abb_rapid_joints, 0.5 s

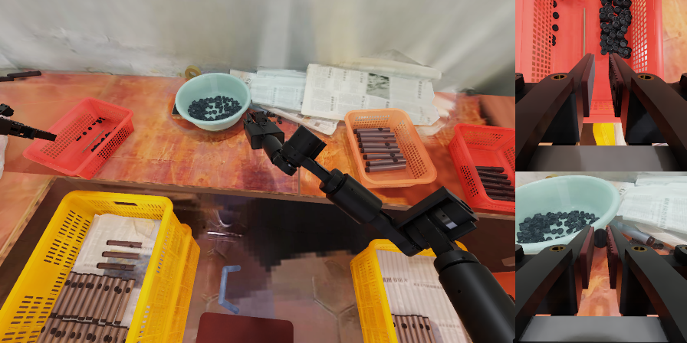R joints -24 73 54 -75 16 60 51, 768 23 146, 84 31 -44, 31 -95 -8, 12. L joints 39 37 -104 -75 -55 109 4, 594 650 180, 45 -13 -88, -29 -96 0, 14. Camera 167 -51 751, 53 4 -85, 9 -100 0
T_ROB_R: MoveAbsJ [-23.5,73.1,54.3,-74.8,15.9,60.2,50.8], vmax, fine, tool0;
T_ROB_R: g_MoveTo 11.9;
T_ROB_L: MoveAbsJ [39.4,37.0,-103.8,-74.5,-55.0,109.5,4.5], vmax, fine, tool0;
T_ROB_L: g_MoveTo 13.5;

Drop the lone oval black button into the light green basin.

T_ROB_R: MoveAbsJ [-17.5,80.6,52.6,-43.3,32.4,26.7,21.0], vmax, fine, tool0;
T_ROB_R: g_MoveTo 8.4;
T_ROB_L: MoveAbsJ [39.8,36.9,-104.2,-75.2,-55.2,109.8,4.2], vmax, fine, tool0;
T_ROB_L: g_MoveTo 14.7;
